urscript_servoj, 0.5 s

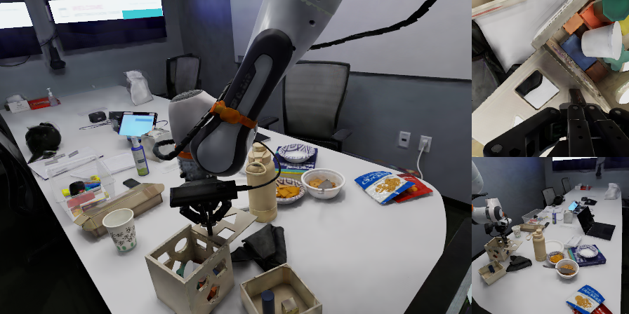R joints 8 32 15 -118 -17 148 69, 542 234 142, 0 0 -100, 58 82 0, 1. Camera 37 523 613, 71 -56 -43, -65 -75 -10
servoj([0.1398, 0.5520, 0.2566, -2.0519, -0.2934, 2.5869, 1.2062])
rq_move(253)

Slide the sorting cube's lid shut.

servoj([0.1787, 0.5709, 0.2489, -2.0506, -0.2937, 2.5956, 1.2399])
rq_move(255)
